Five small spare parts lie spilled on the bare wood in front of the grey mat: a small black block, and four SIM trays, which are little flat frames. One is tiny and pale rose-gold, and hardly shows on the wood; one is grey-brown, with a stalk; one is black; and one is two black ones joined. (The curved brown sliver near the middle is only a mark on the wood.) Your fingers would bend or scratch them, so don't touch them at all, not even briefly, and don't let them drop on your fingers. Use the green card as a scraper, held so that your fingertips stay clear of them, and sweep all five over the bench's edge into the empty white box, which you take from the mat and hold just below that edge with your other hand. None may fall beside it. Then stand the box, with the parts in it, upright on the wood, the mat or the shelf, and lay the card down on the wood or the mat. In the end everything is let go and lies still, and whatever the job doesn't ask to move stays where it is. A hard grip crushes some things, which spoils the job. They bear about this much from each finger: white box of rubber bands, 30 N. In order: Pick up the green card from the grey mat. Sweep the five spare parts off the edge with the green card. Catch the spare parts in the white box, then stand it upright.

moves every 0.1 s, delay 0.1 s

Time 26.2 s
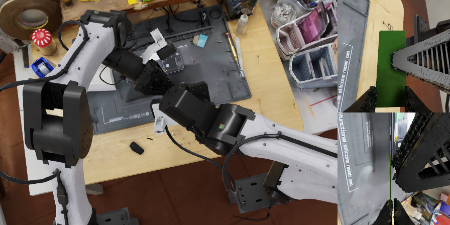C573 R506693320480572567481430569004 L498693321580550466518427434029

R503500499 L500500501500500501504
R503500499
R503500499
R503500500 L500500501501500500490
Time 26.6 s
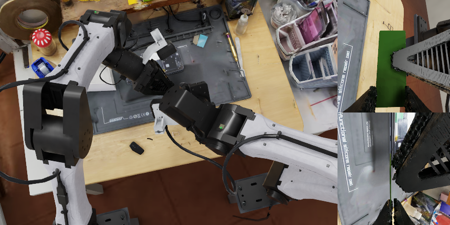C573 R506693320480572567481430569004 L498693321580550466518427434029

R503500500
R503500500 L499500501500500500504
R503500499 L500500501500500501522
R503500499 L500500501500500501522
